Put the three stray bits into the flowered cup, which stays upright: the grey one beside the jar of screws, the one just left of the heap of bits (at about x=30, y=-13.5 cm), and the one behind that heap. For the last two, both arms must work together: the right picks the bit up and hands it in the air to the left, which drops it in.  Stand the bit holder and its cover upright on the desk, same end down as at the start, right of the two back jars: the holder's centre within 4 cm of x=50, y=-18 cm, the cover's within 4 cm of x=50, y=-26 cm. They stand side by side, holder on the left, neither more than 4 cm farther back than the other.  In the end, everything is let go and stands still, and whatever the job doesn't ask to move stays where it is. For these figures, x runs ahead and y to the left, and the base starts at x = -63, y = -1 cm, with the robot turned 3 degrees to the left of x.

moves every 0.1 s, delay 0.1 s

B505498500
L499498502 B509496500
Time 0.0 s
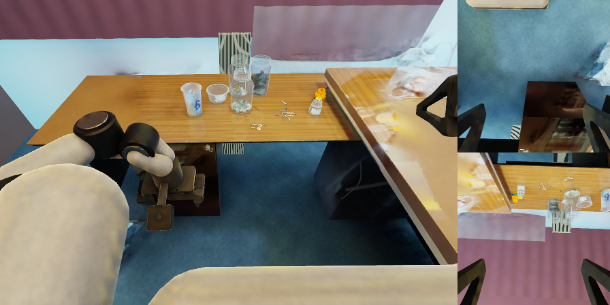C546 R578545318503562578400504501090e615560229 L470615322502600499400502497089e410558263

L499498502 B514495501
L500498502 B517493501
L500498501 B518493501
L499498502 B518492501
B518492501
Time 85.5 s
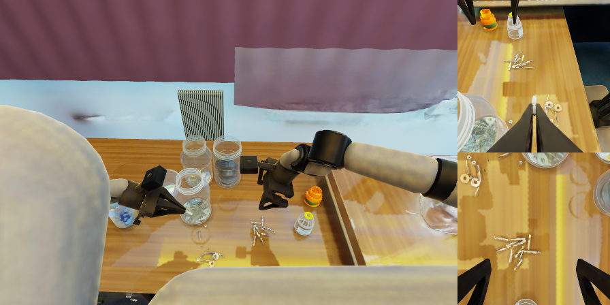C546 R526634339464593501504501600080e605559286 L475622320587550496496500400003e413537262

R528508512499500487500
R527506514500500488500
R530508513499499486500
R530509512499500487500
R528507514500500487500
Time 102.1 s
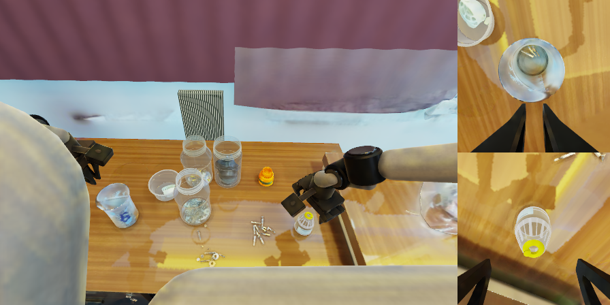C546 R559644333501600499452501588080e608536284 L414620340521598495479500402015e416527267

R501504501
R501506501500501501500
R502506501
R501505501
R500502500
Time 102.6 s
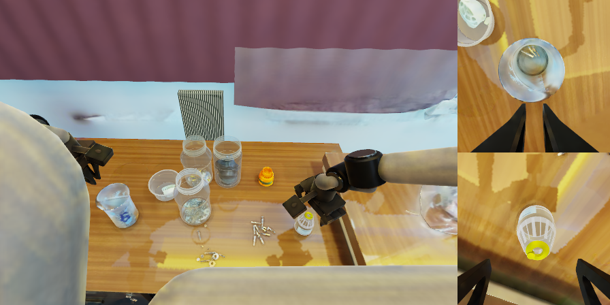C546 R561647332501600499454502589080e608538284 L414620340521598495479500402015e416527267

R499500501
R498499502
R498499502
R498499502
R499499502
hold
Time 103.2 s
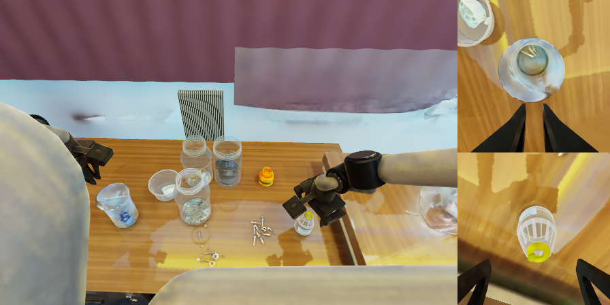C546 R561647333501600499454501589080e608538284 L414620340521598495479500402015e416527267

hold
hold
R499505500 L500500500500500500540
R498511501 L500500500500500500540
R498514500 L500500500500500500529
R498513499 L500500500500500500510
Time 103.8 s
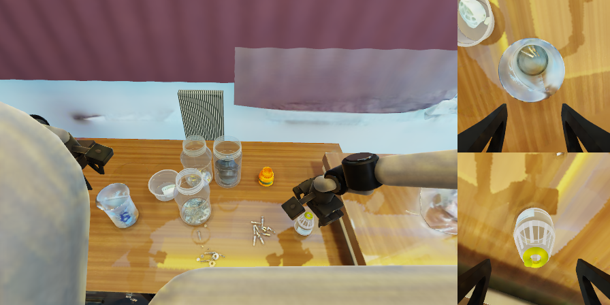C546 R560650333500600499454501589080e607540285 L414620340521598495479500402056e416527267

R499511500
R499511500
R499510501
R499507500
R499506500
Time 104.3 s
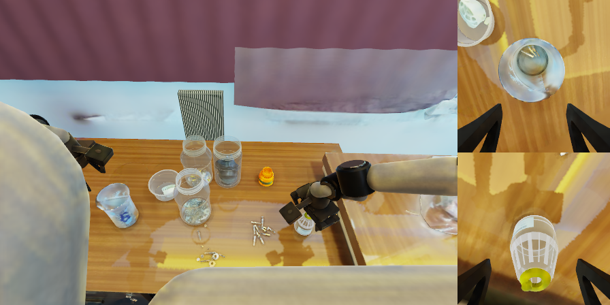C546 R560655333500600499454501589080e606544286 L414620340521598495479500402059e416527267

R500506500
R500507500
R500506500
R500505500
R499505500
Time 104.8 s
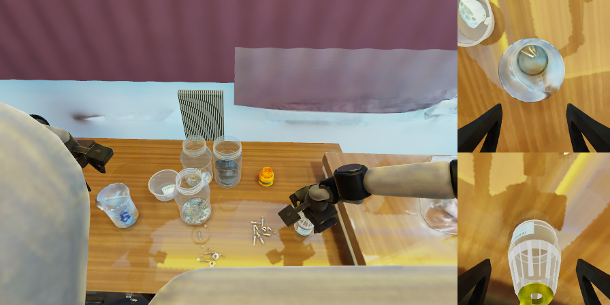C546 R560658333500600499454501589080e605547287 L414620340521598495479500402059e416527267

R500505500
R500504500
R500504500
R500504501
R500505500
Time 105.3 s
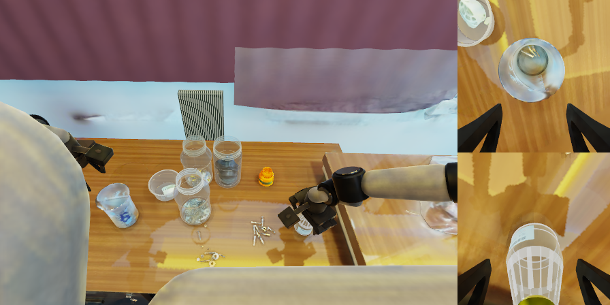C546 R560661333501600499454501589080e604548287 L414620340521598495479500402059e416527267

R500505500
R500505500
R499504500
R499503500
R500502500500500500494
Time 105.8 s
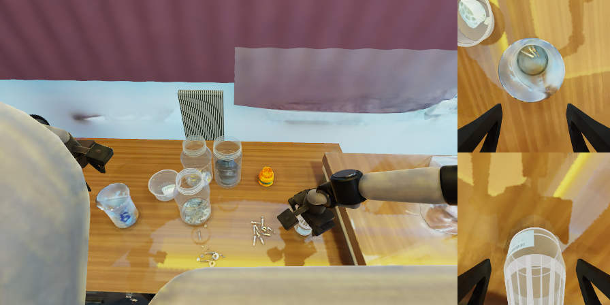C546 R559663333500600499454501589080e604550288 L414620340521598495479500402059e416527267

R501500501500501500494
R501499501501500500489
R500500500500500499489
R501500499500500499489
R500500499500500500489
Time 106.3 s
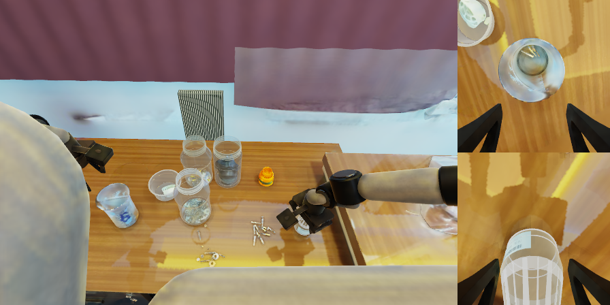C546 R559663333500600500454500589061e604550288 L414620340521598495479500402059e416527267

R501500499500500500489
R501500498500500499489
R501500499500500499489
R501500499500500500494
R501500499500500500494
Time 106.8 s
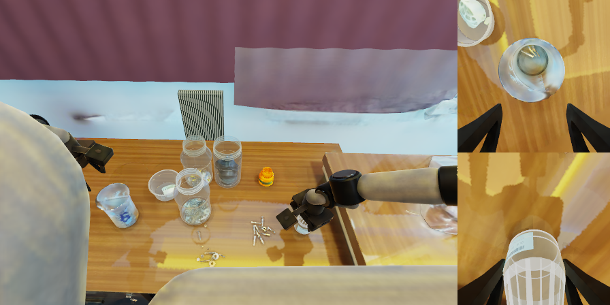C546 R559663334500600500454500589052e603550288 L414620340521598495479500402059e416527267

R500500499499500500494
R499500499499500500505
hold
hold
R500495501
R500491503
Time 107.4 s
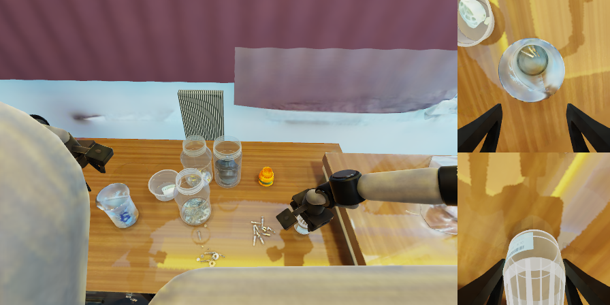C546 R559663333501600500454501589052e603550288 L414620340521598495479500402059e416527267

R499488517
R499486532
R500490542
R494494541
R493498537
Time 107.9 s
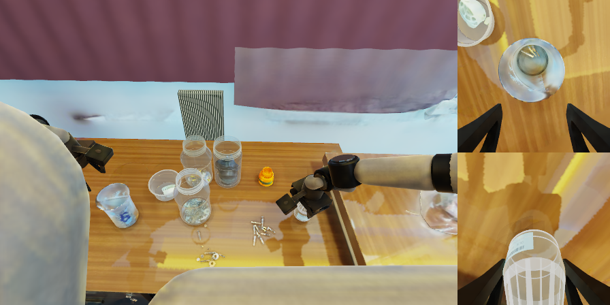C546 R560659346501600499455501589052e600551292 L414620340521598495479500402059e416527267

R493499538
R493500537
R492500536
R491500533
R490501527
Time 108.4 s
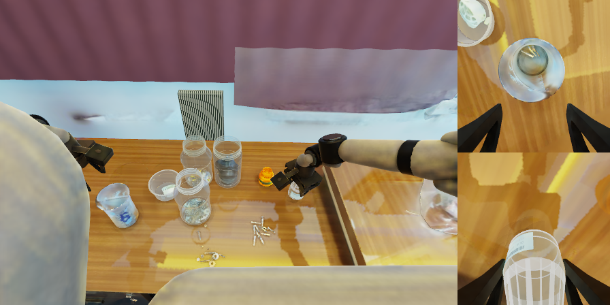C546 R558659365501600500455501589052e590556298 L414620340521598495479500402059e416527267

R490501521
R491501517
R494500513
R495502509
R496504507
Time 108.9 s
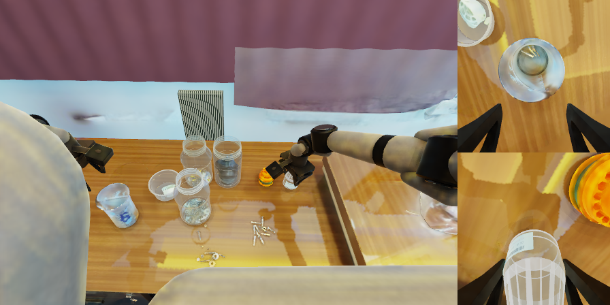C546 R556660374501600500454501589052e581559303 L414620340521598495479500402059e416527267

R496504506
R496503506
R496503506
R496502504
R497503501
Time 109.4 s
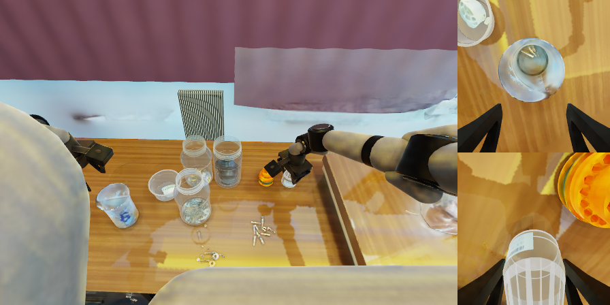C546 R555662376501600500454501589052e577561304 L414620340521598495479500402059e416527267

R498504500
R499503501
R498501501
R498500500
hold
